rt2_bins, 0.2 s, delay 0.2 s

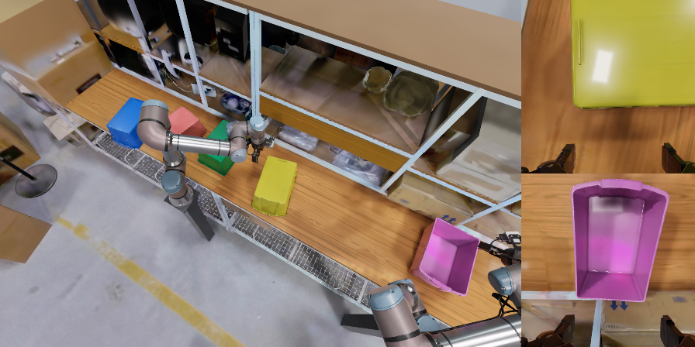R 376 -766 405, 45 1 -89, 0 100 1, 87. L 397 371 203, 1 -1 -100, -98 -20 -1, 88. Camera -303 -58 1479, 41 25 -88, 51 -86 0

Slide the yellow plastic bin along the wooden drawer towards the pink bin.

0 128 128 128 128 128 128 0 128 128 128 128 128 128 0
